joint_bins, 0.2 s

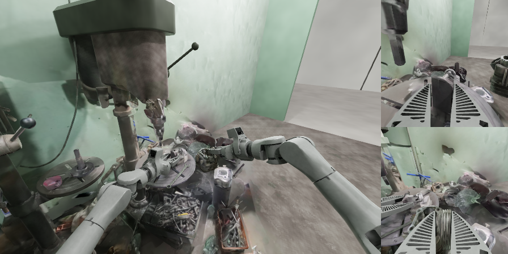R joints -22 -39 -20 -108 53 -56 -1, 700 -98 107, 73 47 -50, 51 -86 -6, 34. L joints 39 20 14 -95 -20 24 -11, 735 111 39, 88 -40 -25, -41 -91 0, 50. Base. Camera 29 25 546, 91 -1 -42, 0 -100 1

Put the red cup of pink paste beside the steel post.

128 128 128 128 128 128 128 0 132 121 129 122 131 130 142 17 128 128 128
